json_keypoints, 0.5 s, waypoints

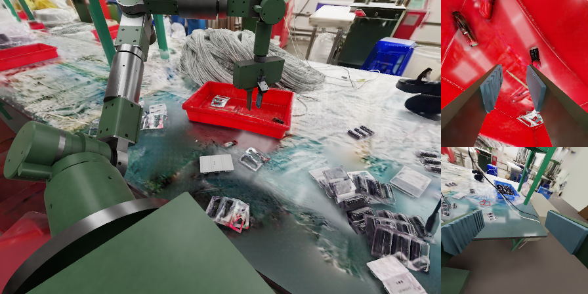R 263 -473 322, 93 -2 -37, 10 -95 29, 86. L 600 425 64, 1 1 -100, -95 31 -1, 32. Base. Head 49 41. Camera 118 43 399, 49 57 -66, 76 -65 0
{"right": {"points": [151.9, -470.7, 366.9, 258.2, -422.8, 306.9, 268.3, -523.4, 337.6]}, "left": {"points": [599.1, 424.0, 184.0, 575.3, 433.2, 63.9, 625.3, 417.2, 64.2]}, "base": [0.0, 0.0, 0.000], "head": [0.854, 0.723]}

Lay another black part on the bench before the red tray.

{"right": {"points": [151.8, -470.7, 366.8, 258.1, -422.8, 306.8, 268.2, -523.5, 337.5]}, "left": {"points": [611.6, 343.0, 170.2, 593.4, 361.5, 50.1, 630.9, 324.2, 50.3]}, "base": [0.0, 0.0, -0.003]}
